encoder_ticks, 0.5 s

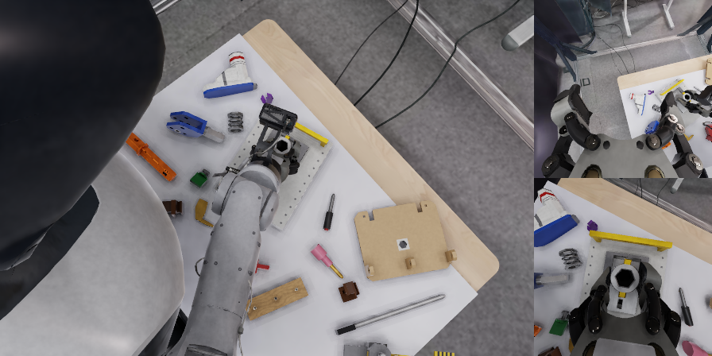R joints -83 -94 54 -76 -94 10 31, 397 56 68, 64 32 -70, 46 -89 2, 43. L joints 83 -85 -116 -117 62 -33 -69, 456 347 331, 78 -20 -59, -25 -97 0, 121. Camera 142 -192 1115, 17 20 -96, 76 -65 0
1101,983,2667,1184,980,2164,2403,43,2997,1082,723,714,2755,1674,1261,121

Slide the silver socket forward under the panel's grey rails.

1118,975,2670,1203,982,2162,2400,36,2997,1082,723,714,2755,1674,1261,121
